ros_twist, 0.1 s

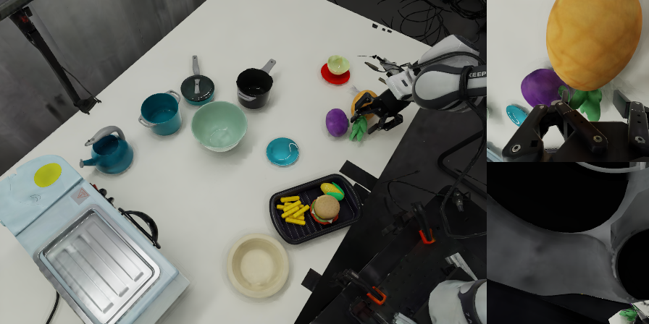R 483 -257 33, 22 41 -89, -81 -42 -40, 66. Camera 287 389 890, 35 -29 -89, -64 -77 0

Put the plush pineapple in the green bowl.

twist: {linear: {x: 0.002, y: 0.003, z: -0.003}, angular: {x: 0.00, y: 0.00, z: 0.00}}
gripper: {position: 0.066}
